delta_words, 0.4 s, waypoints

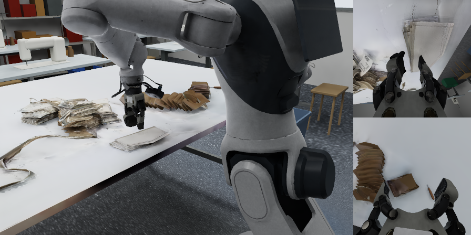R 128 260 1543, -71 61 36, 44 -2 90, 121. L -137 410 1007, 6 100 -7, 68 -9 -73, 32. Camera 451, 0 35 93, 100 0 0

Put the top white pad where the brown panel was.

L down 18 near 2 tipaway 0 open 1
